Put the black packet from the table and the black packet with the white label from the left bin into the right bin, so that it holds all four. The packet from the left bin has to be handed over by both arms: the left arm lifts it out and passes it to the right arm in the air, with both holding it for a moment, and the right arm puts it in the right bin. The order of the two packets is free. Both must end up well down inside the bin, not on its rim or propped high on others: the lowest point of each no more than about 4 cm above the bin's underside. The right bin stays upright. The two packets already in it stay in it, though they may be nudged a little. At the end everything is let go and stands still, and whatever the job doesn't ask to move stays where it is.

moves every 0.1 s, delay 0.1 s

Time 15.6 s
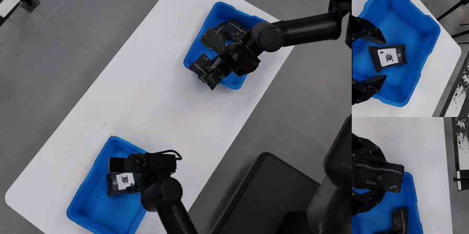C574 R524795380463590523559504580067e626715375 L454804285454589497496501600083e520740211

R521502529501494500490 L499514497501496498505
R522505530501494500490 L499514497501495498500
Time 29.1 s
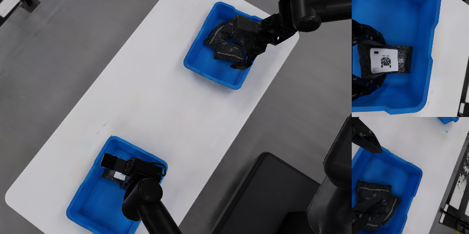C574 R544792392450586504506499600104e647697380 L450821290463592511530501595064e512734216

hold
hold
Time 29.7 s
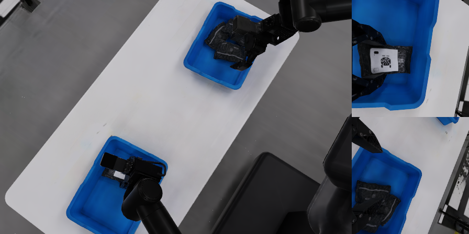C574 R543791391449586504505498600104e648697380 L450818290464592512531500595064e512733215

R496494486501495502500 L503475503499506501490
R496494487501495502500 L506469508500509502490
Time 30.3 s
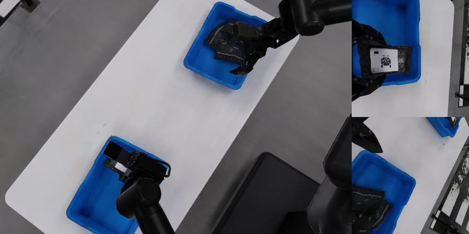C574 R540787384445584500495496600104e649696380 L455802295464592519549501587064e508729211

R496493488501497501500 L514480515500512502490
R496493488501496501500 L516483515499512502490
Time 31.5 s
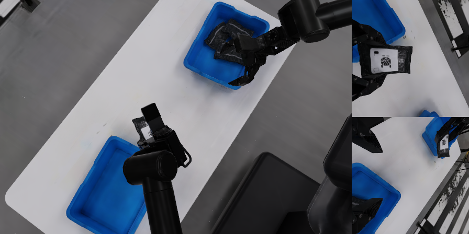C574 R534777369439579493478491597104e649695380 L477786318474589537590508544064e502722220

R497496491501495502500 L521494520499519503490
R498497492501495502500 L520495519499519503490
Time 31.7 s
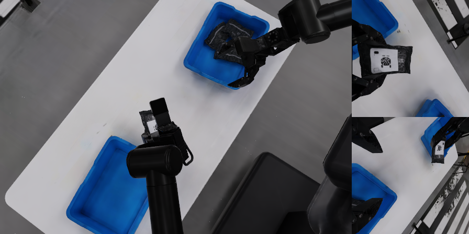C574 R533775367438578492474490596104e649695380 L481784322478589541594509531064e501720222

R498497493501494502500 L519496518500518503490
R499499494501494502500 L518497516499518504490
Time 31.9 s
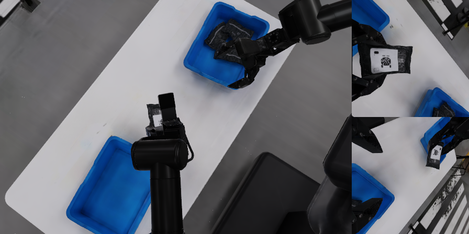C574 R532774366437577490470488595104e649694380 L485783326482588543598511518064e499717224

R498499494501495502500 L517498516499518504490e489477509
R498499493501495502500 L517497516500518503490e489476509
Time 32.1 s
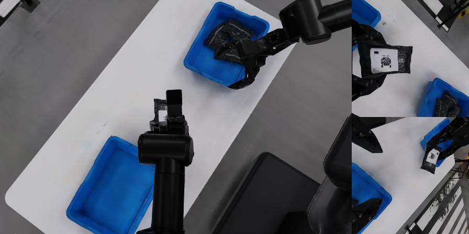C574 R531774365436576488467486593104e650694380 L489783330486588545599513505064e497714226

R498499492501494502500 L512499511499518504490
R499500492500494502500 L512500510499518503490
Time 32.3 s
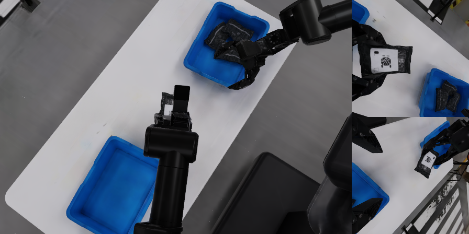C574 R531773364435575486463485592104e650694380 L492782333490588547599515492064e495709228

R499500493500494502500 L513500511499518503490
R499501494501495502500 L513499512499518504490
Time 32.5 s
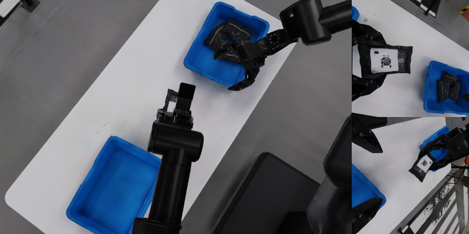C574 R530772362434574484459484590104e650694380 L495782335495588548596517479064e494705229

R499501494501495502500 L513500511499518503490
R499501493501495501500 L511500510499518503490
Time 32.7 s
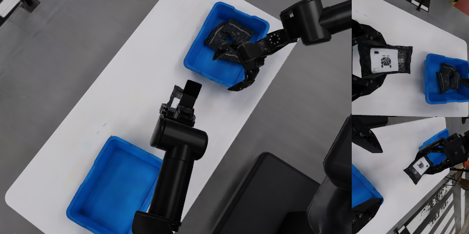C574 R529772361433572482456482588104e650694380 L498781338500588548592519466064e493702231

R499502495501495501500 L508501508499518503490
R497501494501494502500 L509501508499518503490
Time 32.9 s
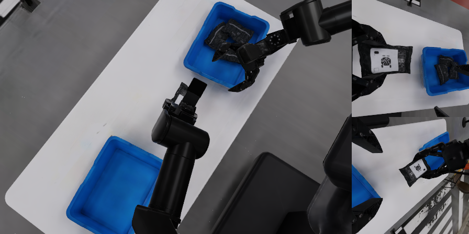C574 R529772360433572480453480586104e650694380 L500781341505588547586520454064e493699233

R497502495501495502500 L507502507499516504490
R499503496 L504502504500509502490
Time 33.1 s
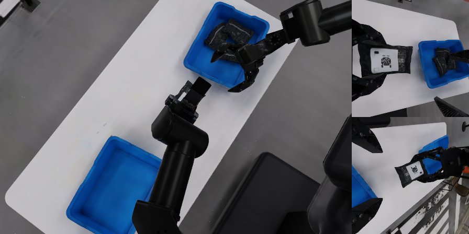C574 R528771360433571479450478584104e650695380 L502781342509588546579522443064e493697235

R500504496499497500500 L503502503500509501490
R499503496500496501500 L503502504499511502490
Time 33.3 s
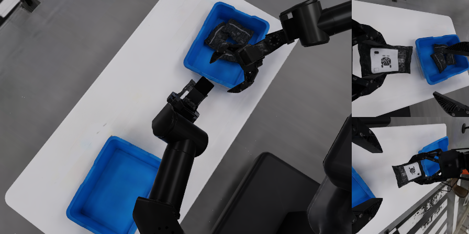C574 R528771359433571477449478583104e649695380 L504781343512588546574523437064e493695236

R499503497500497501500 L503501505499511503490
R499504496500497501500 L504501505499510502490
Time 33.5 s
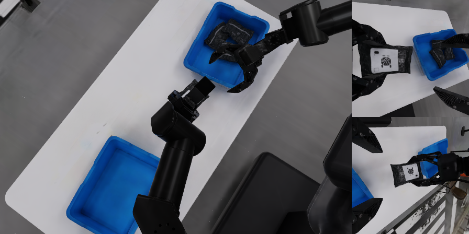C574 R527771359433570476447477581104e649695380 L505781344514589544568524431064e493694237

R499504497500497501500 L503502504499509502490e502502505
R499504496500497500500 L503502504500509502490e502503505
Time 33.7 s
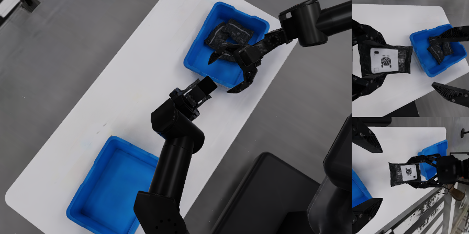C574 R527772358432569475445476580104e649696380 L505781345516589543563524426064e493694239

R500504497 L505502503500506500490
R500502498 L501502501
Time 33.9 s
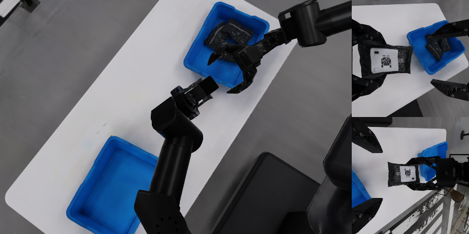C574 R526772358433569474444476579104e649696380 L507781346518589542558525422064e493694240

hold
hold
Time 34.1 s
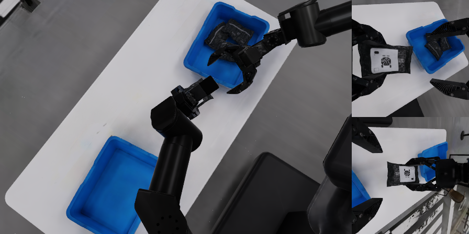C574 R526772358433569474444476579104e649696380 L507781347519589541557525422064e494694240

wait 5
R494505496
R488509493
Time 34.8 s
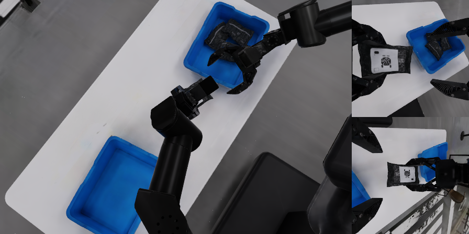C574 R526773357433569473444476579104e648697380 L507781347518589541557525422064e494694240

R486510492
R486510493
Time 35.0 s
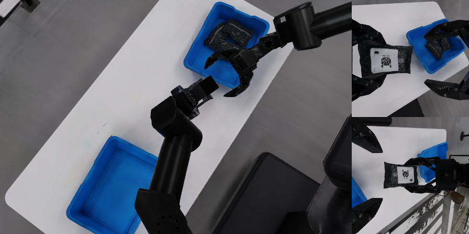C574 R523775355433569473443476579104e645699380 L507781347518589541557525422064e494694240

R487509494501500500500
R489508494
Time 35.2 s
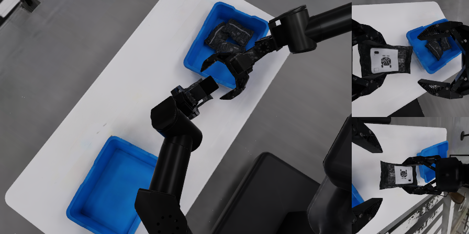C574 R520777354433569473443476579104e642702380 L507781347518589541557525422064e494694240

R493504497
R494504498
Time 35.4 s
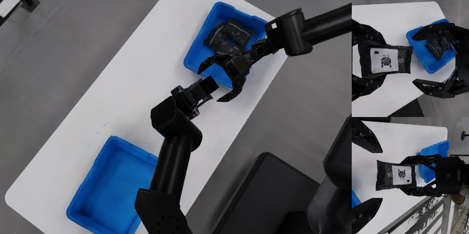C574 R518778352433569473443476579104e640704379 L507781347518589541557525422064e494694240

R493505499
R494505497
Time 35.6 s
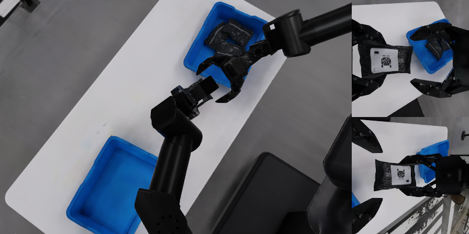C574 R517779352433569473443476579104e639705379 L507781347518589541557525422064e494694240

R496503499
R496502499
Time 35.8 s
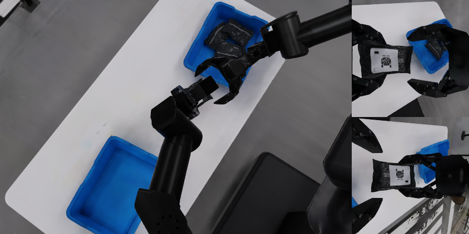C574 R516780351433569473443476579104e638705379 L507781347518589541557525422064e494694240

R495503499
R495504498
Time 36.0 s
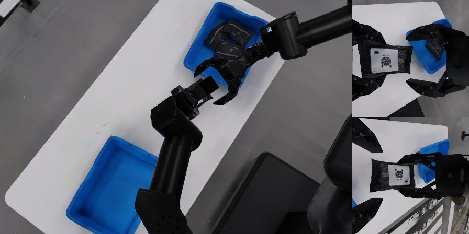C574 R515780351433569473443476579104e637706379 L507781347518589541557525422064e494694240

R496503499
R498501500501500500460
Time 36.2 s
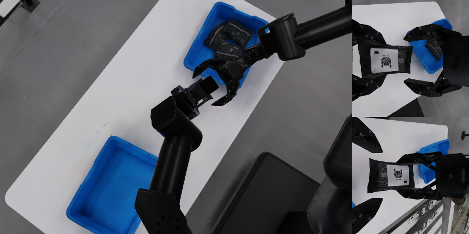C574 R514781350433569473443476579104e636707379 L507781347518589541557525422064e494694240

R499500501501500500460
R500500501500500500460
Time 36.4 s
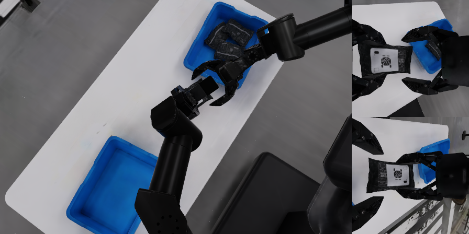C574 R514781350433570474443475578089e636707379 L507781347518589541557525422064e494694240

R500499500500500500460
R500500500500500500460
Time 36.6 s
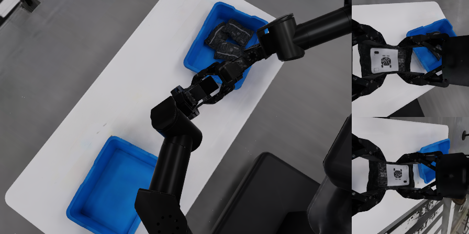C574 R514781350433570473443475578065e636707379 L506781347518589541557525422064e494694240

R500500501500500500460
R500500501500500500460
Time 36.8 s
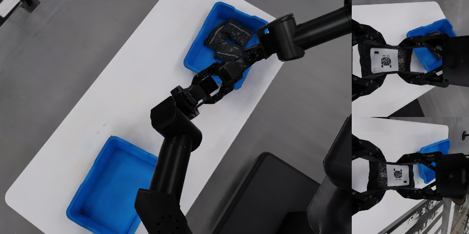C574 R514781350433570473443475578063e635707379 L506781347518589541557525422064e494694240

R500500501500500500460
L501500500500500500540
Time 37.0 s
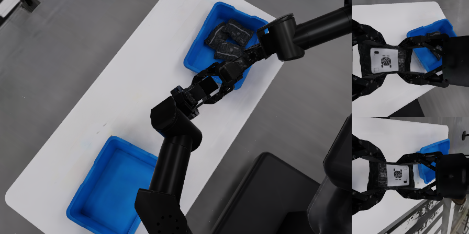C574 R514781350433570473443475578063e635707379 L506781347518589541557525422064e494694240

L501499500500500500540
L500499500500500500537
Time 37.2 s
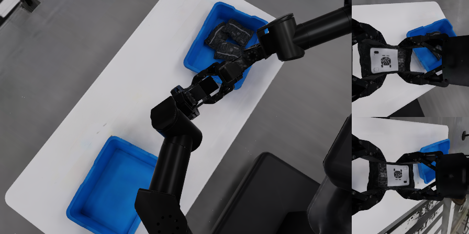C574 R514781350433570473443475578063e635707379 L507781347518589541557525421076e494694240

R500499500 L499500500500500500519
R511500510500501500490 L497492495500500500506
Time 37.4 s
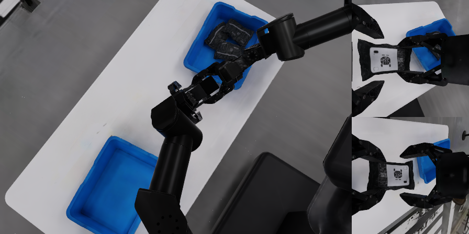C574 R514781350433570473443475578063e636707379 L507781347518589541557525421102e493694240

R522501520499503500490 L494484491
R518503515 L494487494
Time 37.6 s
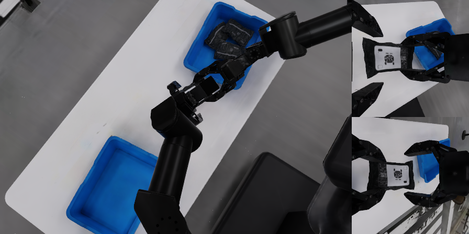C574 R517781353433569474444475579062e638705379 L506779345519589541557524421105e493693239

R514503516499505499490 L494488493
R517503523497509499490 L492485489
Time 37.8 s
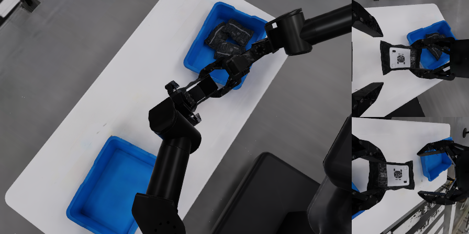C574 R520782357433570475446476581062e642703379 L505776344519589541557525421105e492691237

R518505525498510498490 L489483490
R516507526498511498490 L491484490
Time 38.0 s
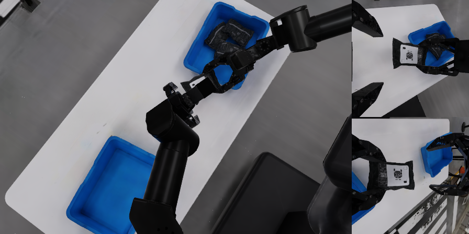C574 R524782362432570479452478585062e645702379 L504773342519589541557524421105e491690235

R516507528496513498490 L490485488
R514506523497511498490 L491488492
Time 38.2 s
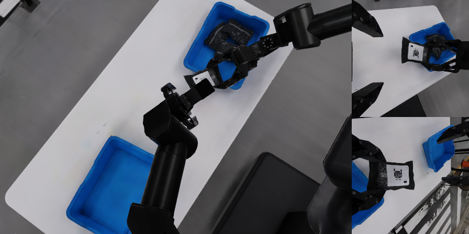C574 R527784367431570483459481589062e647700379 L502770340519589541557524421105e490688232

R512508523498512498490 L492488493
R513510527496515498490 L492487491
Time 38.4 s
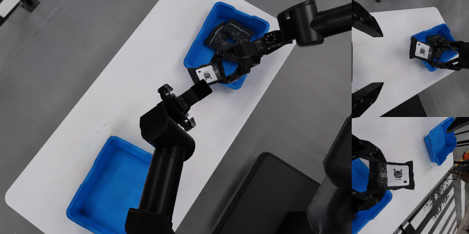C574 R530785372431571488466483593062e649699379 L500768338518589541557524421105e490686230

R510508519498510498490 L493491494
R508509518498510498490 L496493495
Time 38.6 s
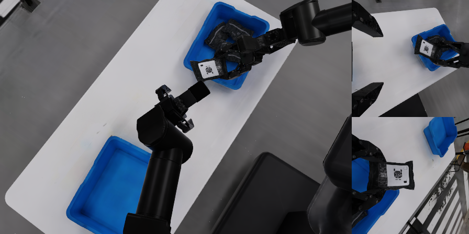C574 R532787377431572493475486596062e650699378 L499766337518589541557525421105e489685228

R509512522496515498490 L496492493
R511516526496517497490 L495493496
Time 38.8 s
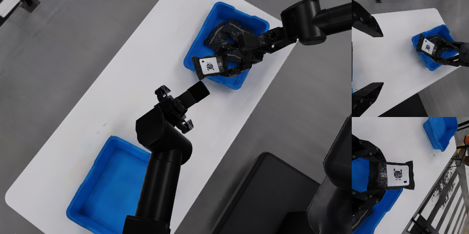C574 R534789381431572497484488598062e651699378 L498764336518589541557524421105e489685227

R509516523496517497490 L498497499
R507516520496517497490
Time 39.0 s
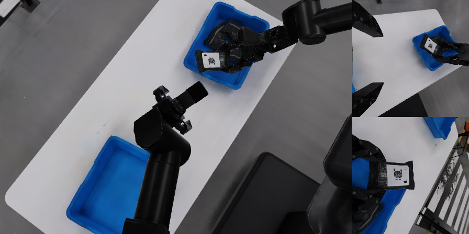C574 R536792387433574504496491600062e651699378 L497763335518589541557525421105e489684226

R507517517495516497490e498514496
R505519515495516498490e497516495
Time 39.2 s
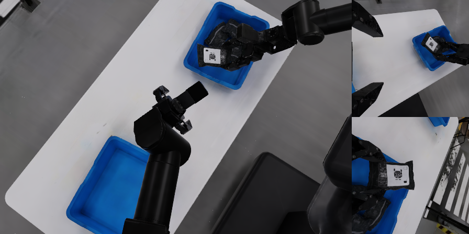C574 R537795391435576510509495599062e650701378 L497763335518589541557525421105e489684226

R504520513496517498490
R503520509497513498490
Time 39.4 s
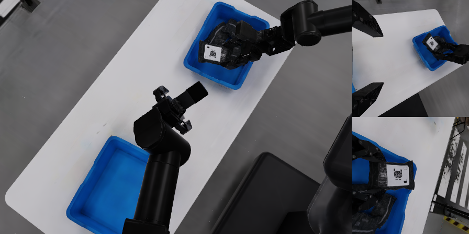C574 R538799394438577515521498598062e649704377 L497763335518589541557525421105e489684226

R502519507497508498490
R502519506499504499490
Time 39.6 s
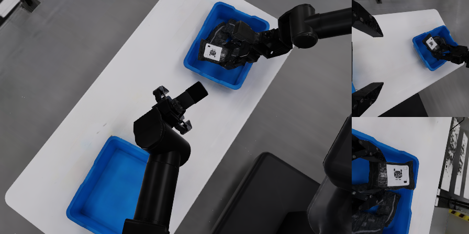C574 R539803396440578518529499596062e648707376 L497763335518589541557525421105e489684226

R501518504
R502513500
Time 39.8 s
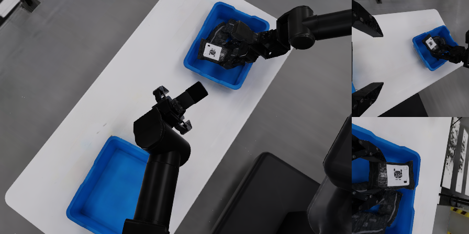C574 R539806398441578520531499595062e647709376 L497763335518589541557525421105e489684226

R502512498
R500512499
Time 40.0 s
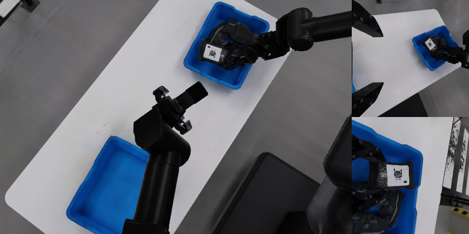C574 R539808398441578520531499595062e646710375 L497763335518589541557525421105e489684226

R501513497
R501510498
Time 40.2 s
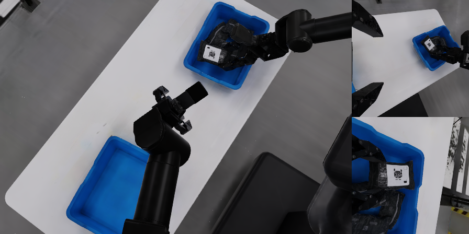C574 R539810398441578520531499595062e645712375 L497763335518589541557525421105e489684226

R500509497
R500509497
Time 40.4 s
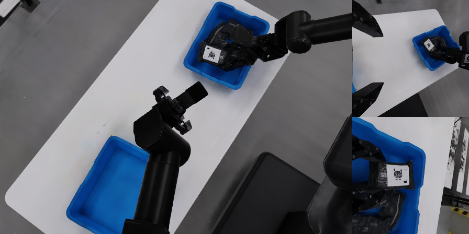C574 R539812398441578520531499595062e645712374 L497763335518589541557525421105e489684226

R501509497
R501505498499500500526
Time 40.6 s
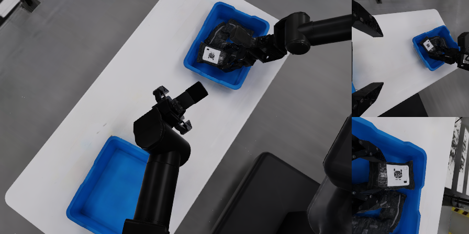C574 R538813398441578520531499595062e644713374 L497763335518589541557525421105e489684226

R501501497499500500526
R501499498499500500522
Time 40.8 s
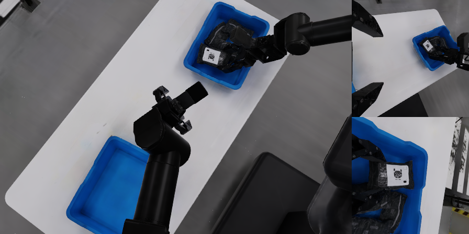C574 R538814398441578519531500595072e644714374 L497763335518589541557525421105e489684226

R501499499500500500509
hold
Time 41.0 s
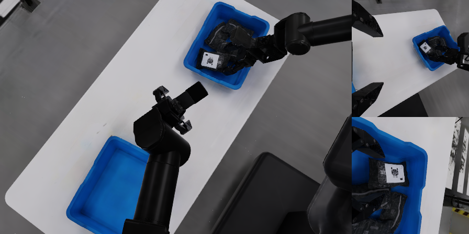C574 R539814398441578519531500595086e644713374 L497763335518589541557525421105e489684226

hold
hold
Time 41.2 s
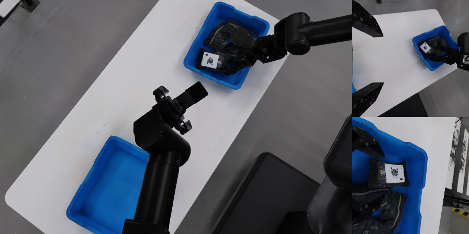C574 R539814397441578519531500595087e645713374 L497763335518589541557525421105e489684226

hold
R503485499
R506471498
R507458498501500502516
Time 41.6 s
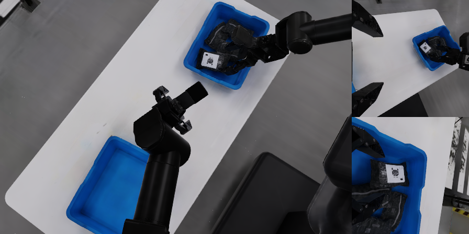C574 R540810397441579519531500595087e646711375 L497763335518589541557525421105e489684226

R507452496503500504516
R509455495504500506513
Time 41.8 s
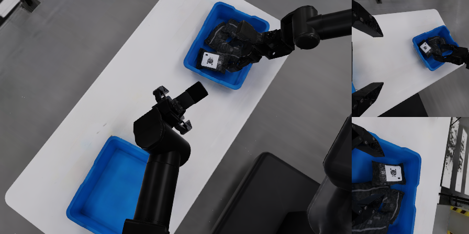C574 R542801397440577521532499595095e651705376 L497763335518589541557525421105e489684226

R509460493503499506505
R509468494503499505500
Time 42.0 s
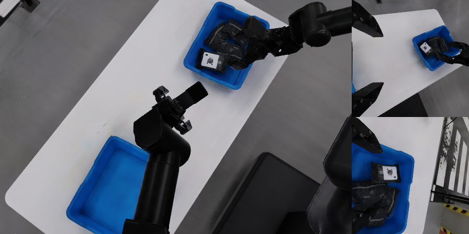C574 R543791396436574523532498595104e655698377 L497763335518589541557525421105e489684226

R507471496504500506500
R505486496502500503500
